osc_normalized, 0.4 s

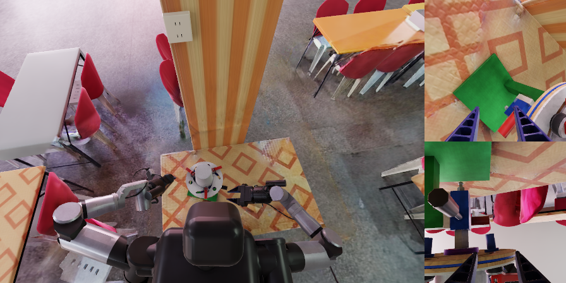R 287 -104 216, 10 82 -57, -99 15 4, 39. L 370 214 249, 52 -23 -82, 55 -64 53, 37. Camera 37 -32 1314, 48 2 -88, 0 -100 -2

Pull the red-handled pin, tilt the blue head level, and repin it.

[0.087, -0.068, -0.096, 0.025, -0.037, -0.039, 0.24, -0.047, 0.014, -0.051, 0.017, -0.116, -0.021, 0.26]
